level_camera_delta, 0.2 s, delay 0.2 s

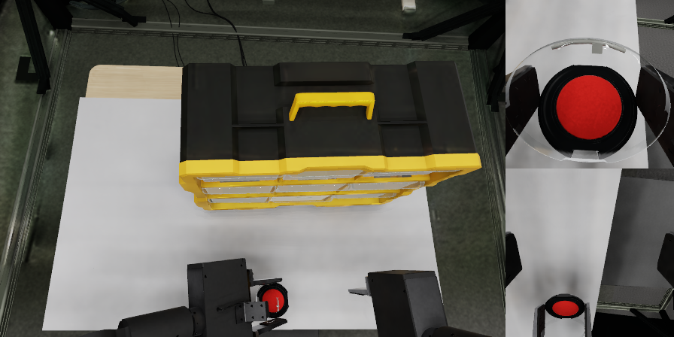R 200 547 -97, -13 99 -2, 9 -1 -100, 84. L 64 602 -72, 77 64 9, 10 1 -99, 59. Camera 693, 4 96 27, 100 -4 0

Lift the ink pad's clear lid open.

R498502499500499500500 L479406528500500500498
